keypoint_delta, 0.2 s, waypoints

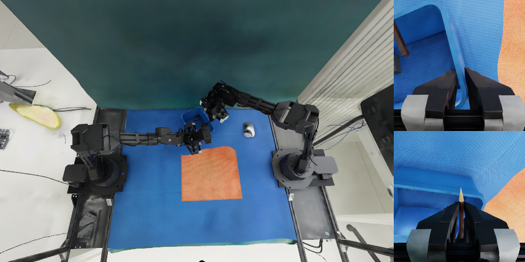R 64 823 422, -5 99 -15, 67 -8 -74, 5. L 2 882 336, 45 83 33, 23 25 -94, 6. Camera 944, -2 92 40, 100 2 0

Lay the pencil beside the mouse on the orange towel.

R523493490505501497503502509 L500500500499499506501502494
